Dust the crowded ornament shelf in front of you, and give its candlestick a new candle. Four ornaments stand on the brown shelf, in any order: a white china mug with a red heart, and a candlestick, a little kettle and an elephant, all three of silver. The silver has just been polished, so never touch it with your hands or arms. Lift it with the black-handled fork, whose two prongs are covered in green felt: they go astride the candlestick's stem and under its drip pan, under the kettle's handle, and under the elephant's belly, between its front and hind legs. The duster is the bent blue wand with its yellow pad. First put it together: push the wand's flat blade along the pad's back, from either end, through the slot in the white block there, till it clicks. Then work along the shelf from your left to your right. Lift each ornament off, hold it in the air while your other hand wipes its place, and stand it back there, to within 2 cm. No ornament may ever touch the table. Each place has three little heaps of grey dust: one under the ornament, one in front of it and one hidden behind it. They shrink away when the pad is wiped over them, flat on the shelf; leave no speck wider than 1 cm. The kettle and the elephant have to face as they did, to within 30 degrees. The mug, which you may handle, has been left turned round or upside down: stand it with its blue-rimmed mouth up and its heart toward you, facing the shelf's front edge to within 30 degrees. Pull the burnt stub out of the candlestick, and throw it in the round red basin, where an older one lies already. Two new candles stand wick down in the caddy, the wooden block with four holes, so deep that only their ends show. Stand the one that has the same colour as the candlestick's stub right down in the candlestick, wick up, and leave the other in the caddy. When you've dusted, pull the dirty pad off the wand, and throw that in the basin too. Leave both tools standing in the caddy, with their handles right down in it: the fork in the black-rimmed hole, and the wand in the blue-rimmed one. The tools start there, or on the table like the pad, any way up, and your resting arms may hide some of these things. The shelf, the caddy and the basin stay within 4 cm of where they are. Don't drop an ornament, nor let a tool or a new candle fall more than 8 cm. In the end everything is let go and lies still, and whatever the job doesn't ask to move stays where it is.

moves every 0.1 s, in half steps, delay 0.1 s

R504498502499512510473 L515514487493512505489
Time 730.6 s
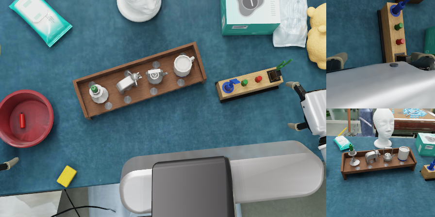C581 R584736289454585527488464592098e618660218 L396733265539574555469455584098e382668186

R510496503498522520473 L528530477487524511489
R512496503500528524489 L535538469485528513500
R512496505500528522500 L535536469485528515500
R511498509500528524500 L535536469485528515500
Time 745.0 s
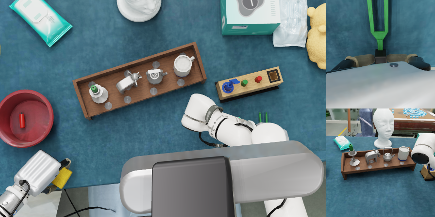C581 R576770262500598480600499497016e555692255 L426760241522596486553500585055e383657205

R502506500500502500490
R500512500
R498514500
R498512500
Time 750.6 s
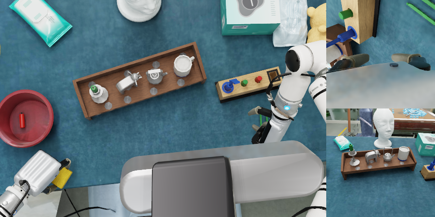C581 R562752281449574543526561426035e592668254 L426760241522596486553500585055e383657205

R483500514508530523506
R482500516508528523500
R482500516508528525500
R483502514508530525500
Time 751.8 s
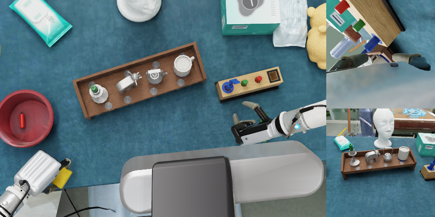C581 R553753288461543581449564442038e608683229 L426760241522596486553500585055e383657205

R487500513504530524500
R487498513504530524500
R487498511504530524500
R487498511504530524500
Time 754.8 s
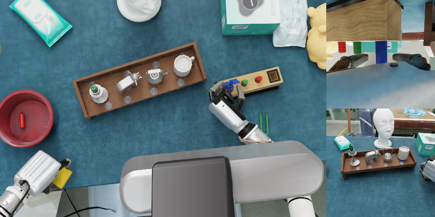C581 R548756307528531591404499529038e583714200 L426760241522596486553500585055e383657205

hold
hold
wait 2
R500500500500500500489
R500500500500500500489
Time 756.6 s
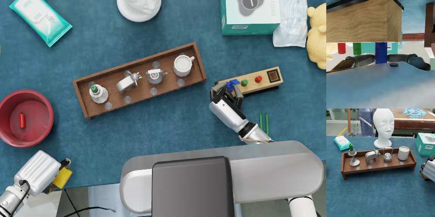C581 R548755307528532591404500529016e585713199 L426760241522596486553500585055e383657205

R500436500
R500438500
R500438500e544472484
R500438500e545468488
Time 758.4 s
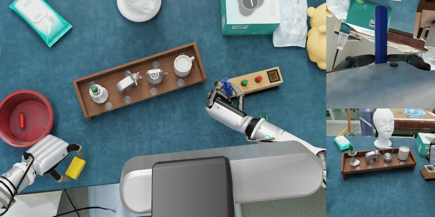C581 R541733300515537592406534501016e614680210 L439748249547577458543522588055e390643220

R477484484491476469490 L536470524471490485490
R479484484491476469490 L536470524471492483490
R477482484493474469490 L536470524471494483490
R477484484493474471490 L536472524471494485490
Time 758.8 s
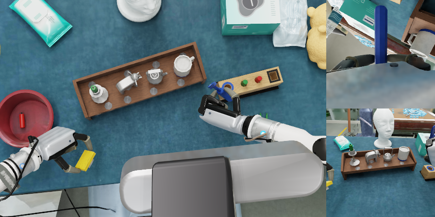C581 R536731296508542590416552483016e615658226 L447741254561558447539536585055e396638228

R477484484491476471490 L538472524471492485490
R477484484491476471490 L536472524473492485490
R475482484491474471490 L536470522473492485490
R478484482489476471490 L538470522471492483490
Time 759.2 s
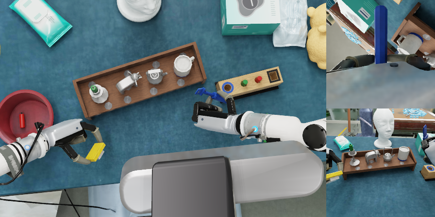C581 R532728293502549587432565465016e607640238 L455735259572538442537549578055e403636235

R479484486491476469490 L538470522471494483490
R477484486491474469490e446462537 L538470522473494483490
R477484486491474471490e448476535 L538470522473492483490
R473484485493474473490 L538470522471492483490
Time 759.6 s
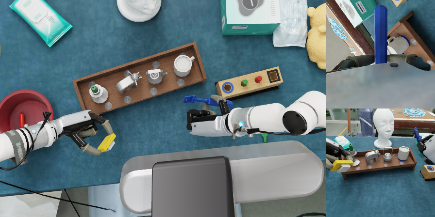C581 R528725289500555584451573452016e597631246 L462728263579517442539559571055e409636240

R483490490496484484490 L540470522471492483490
R494498497499494494490 L540470522471492483490
R500502500 L538470520472492481490
L538470520472492481490
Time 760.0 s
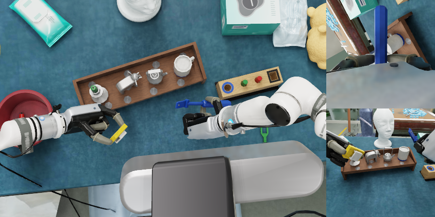C581 R526724288499557582463576446016e591628249 L472721269585491448543569558055e415639245

L540470520471492483490
L540470520471492483490
L540470522472492481490
L540470522472492481490
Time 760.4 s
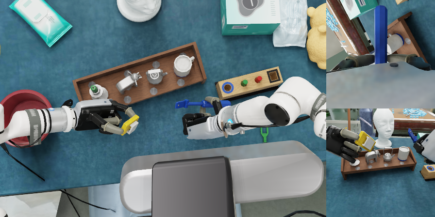C581 R526724288498557582463576446016e591628250 L480714274586469460548575545055e420642248

L540468522472490481490
L542466522472490481490
L525480512485496489490
L523482510487496491490
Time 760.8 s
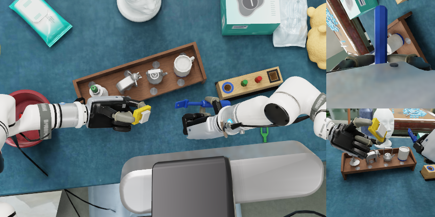C581 R526724288498557582463576446016e591628250 L487709278584453472554576535055e423644249

L525480514481492488490
L527478513483494488490
L516488506491498493490
L514488505493498493490
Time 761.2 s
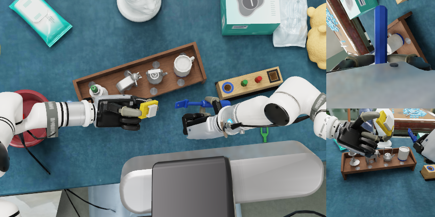C581 R526724288498557582463576446016e591628250 L490706280582446481557577529055e424645250

L513488507491498493490
L515488507493498493490
L514490505492498495490
L512490505492498495490
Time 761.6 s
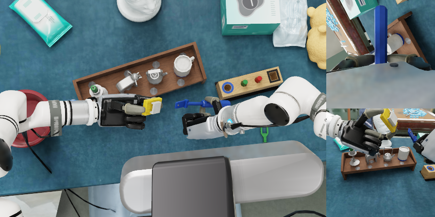C581 R526724288498557582463576446016e591628250 L492704282580442486560576525055e425646251

L512490505492498495490
L512492505492496495490
L510494503496498496490
L504498500
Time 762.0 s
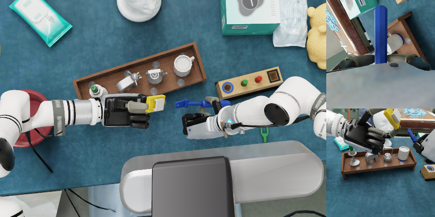C581 R526724288498557582463576446016e591628250 L495702283578438491562575523055e426646251

hold
hold
hold
R496496502498498500490
R492494501
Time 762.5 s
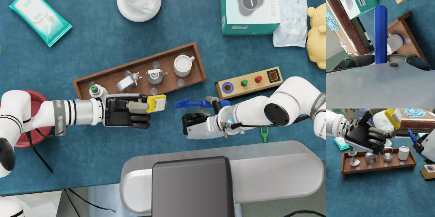C581 R526724288498557582463576446016e591628250 L495702283578438491562575523055e426646251

R490492501498498500490
R490492501496498500490
R488490503496496500490
R488492501
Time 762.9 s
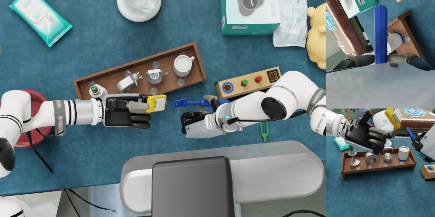C581 R524722289497559580465575444016e589628251 L495702283578438491562575523055e426646251

R490490499
R490490499498500502490
R490490501
R490490499
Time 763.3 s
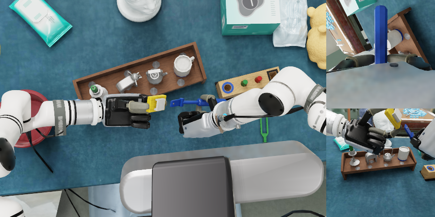C581 R522721289497560580465574443016e588628251 L495702283578438491562575523055e426646251

R488490495
R490490497
R488492499
R486494501
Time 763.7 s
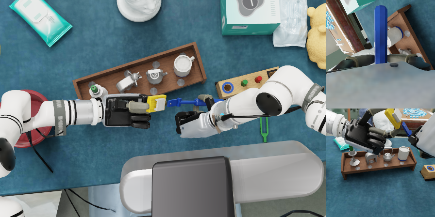C581 R520720288497561580465574442016e587628252 L495702283578438491562575523055e426646251

R488496501
R490494499
R490492499
R488492499
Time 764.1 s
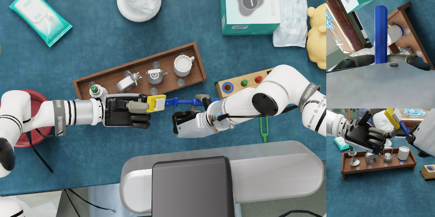C581 R519719288497561580465574442016e586627252 L495702283578438491562575523055e426646251

R490490501496492502490
R490490501492484503490
R490490495502502504490
R493492489515522507490
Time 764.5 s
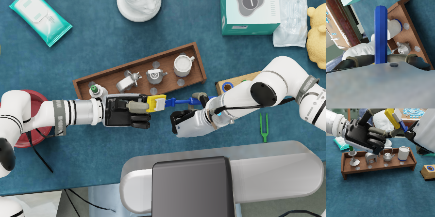C581 R517717288494562578466572440016e585628253 L495702283578438491562575523055e426646251

R493492493515514507490
R490490501498492500490
R487486505482478494490
R490490501484482496490
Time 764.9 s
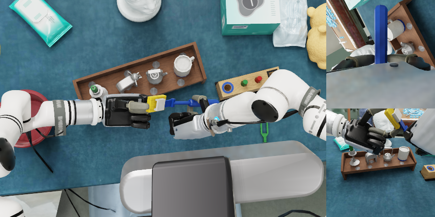C581 R517716288493562579467573440016e586626251 L495702283578438491562575523055e426646251

R487490493502502504490
R483488490513516509490
R483484492509508507490
R478482498502496504491
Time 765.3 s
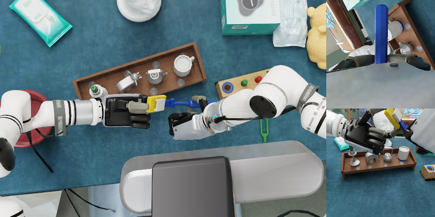C581 R517715287497560580464574443015e585625252 L495702283578438491562575523055e426646251

R480484500500494504491
R484488500
R488492499
R488494499
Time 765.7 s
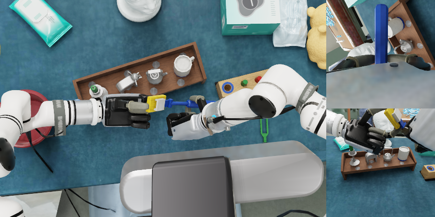C581 R515714287495560580465574442015e585625252 L495702283578438491562575523055e426646251

R488494499
R488494499
R490494499
R490494499
R490494499
R498504502
R507516507
R515522507
R523526508 L502494498
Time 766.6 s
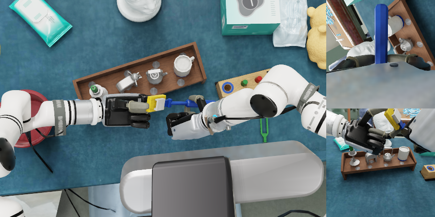C581 R515716287492560580464573442015e586626252 L495703283579439491561576523055e426646251

R524520506 L502492498
R529522507499504494491 L500490498
R533526507499502494491 L500488498
R534526505 L500490498
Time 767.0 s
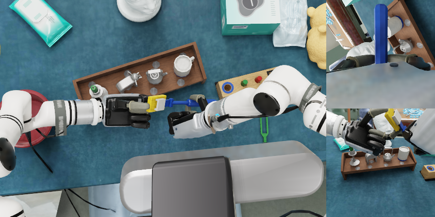C581 R516717288491559580463573442015e587628252 L495704283579439491561576523055e426647251

R532522503499504494491 L500490500
R526518502 L500492502
R512508501 L498502502
R516512502
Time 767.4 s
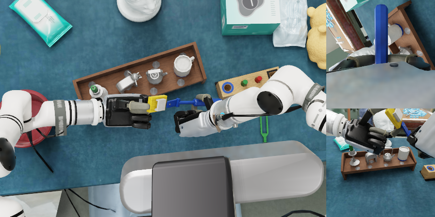C581 R520721289494560580464573443014e589629252 L495702283578438491563575522055e426646251

R516512502
R516512502
R510508501
R506504499
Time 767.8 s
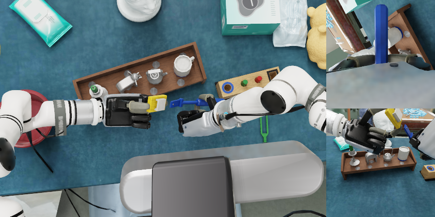C581 R522722289494560580464573442014e589630252 L495702283578438491562575523055e426646251

R504502500
R506502499
R506502499
R504502498
R504502500
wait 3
R498496500498498500492
R494492501496498502492
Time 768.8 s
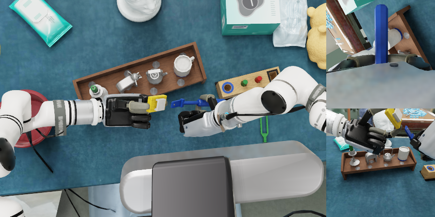C581 R523723289494560579465573442014e589630252 L495702283578438491562575523055e426646251

R486490501494498501492
R484490498494498501492
R484490496
R486490497
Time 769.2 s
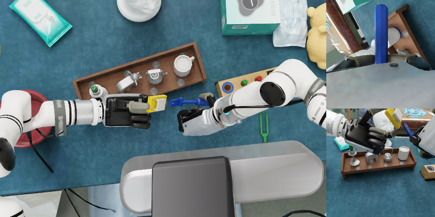C581 R521721289493563577465571439014e588631253 L495702283578438491562575523055e426646251

R486492497
R486492499
R484492500
R486494501
